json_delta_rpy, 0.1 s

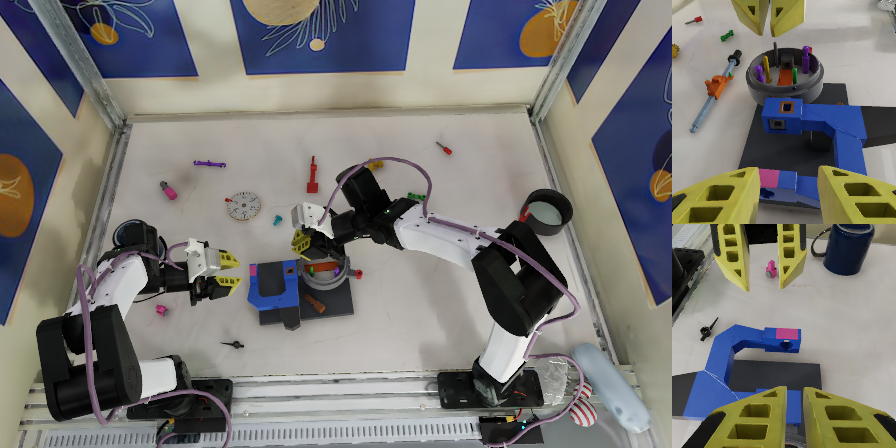R 257 69 161, -9 87 -48, 99 12 4, 7. L 216 190 136, 21 -90 -37, -98 -21 -5, 29. Camera -175 -7 977, 51 0 -86, -3 -100 -1

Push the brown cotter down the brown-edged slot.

{"right": {"position": {"x": 2.2, "y": -13.8, "z": -2.1}, "rotation": {"roll": 0.8, "pitch": 0.5, "yaw": 0.7}, "grip": 0.18}, "left": {"position": {"x": -2.2, "y": -4.9, "z": 0.8}, "rotation": {"roll": 2.5, "pitch": -0.6, "yaw": -1.0}, "grip": 0.30}}
